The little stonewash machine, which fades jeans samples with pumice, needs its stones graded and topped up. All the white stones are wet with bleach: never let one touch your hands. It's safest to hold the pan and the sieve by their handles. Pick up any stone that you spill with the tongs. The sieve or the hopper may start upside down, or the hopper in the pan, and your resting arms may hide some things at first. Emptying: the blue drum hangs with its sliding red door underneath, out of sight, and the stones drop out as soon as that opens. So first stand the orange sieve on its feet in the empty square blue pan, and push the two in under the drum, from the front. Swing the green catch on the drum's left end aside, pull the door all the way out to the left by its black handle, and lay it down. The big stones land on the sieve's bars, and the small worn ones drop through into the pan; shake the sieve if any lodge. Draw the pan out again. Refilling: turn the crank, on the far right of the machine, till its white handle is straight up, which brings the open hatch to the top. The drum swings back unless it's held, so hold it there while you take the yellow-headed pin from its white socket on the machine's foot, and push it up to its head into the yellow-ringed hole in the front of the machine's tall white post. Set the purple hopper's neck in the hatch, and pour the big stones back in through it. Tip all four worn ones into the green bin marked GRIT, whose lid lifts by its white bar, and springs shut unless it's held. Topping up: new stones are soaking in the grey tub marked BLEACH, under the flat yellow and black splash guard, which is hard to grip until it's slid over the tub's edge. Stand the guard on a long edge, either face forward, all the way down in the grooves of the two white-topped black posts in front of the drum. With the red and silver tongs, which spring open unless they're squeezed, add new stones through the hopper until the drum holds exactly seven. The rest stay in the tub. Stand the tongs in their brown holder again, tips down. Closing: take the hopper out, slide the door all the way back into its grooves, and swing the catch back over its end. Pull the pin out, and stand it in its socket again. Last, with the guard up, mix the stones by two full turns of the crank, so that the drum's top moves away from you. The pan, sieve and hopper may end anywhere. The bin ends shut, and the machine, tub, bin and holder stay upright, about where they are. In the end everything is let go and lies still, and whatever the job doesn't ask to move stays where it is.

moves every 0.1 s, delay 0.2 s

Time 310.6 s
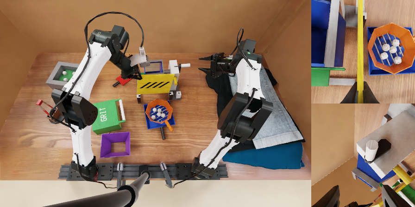C563 R553643378430548553507578438043 L483650358553585497514488402005

L504475495513504496496
L505475497512504496496
L506477500512504496496
L507480502511504496496
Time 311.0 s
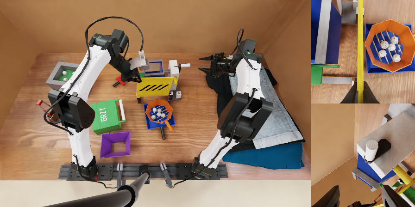C563 R553643378430548553507578438043 L482649356554584498514489402005

L507480502510504497496
L507478502511504497496
L507478502511504496496
L507478502511504496496
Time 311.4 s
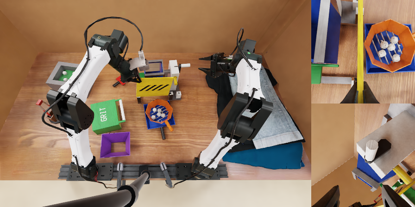C563 R553643378430548553507578438043 L482650356554584499514489402005

L507478502511504496496
L507478502511505496496
L507478502511504496496
L506481500508504497496
L507484501507504497496
L507486501507503498496
L507486501506503497496
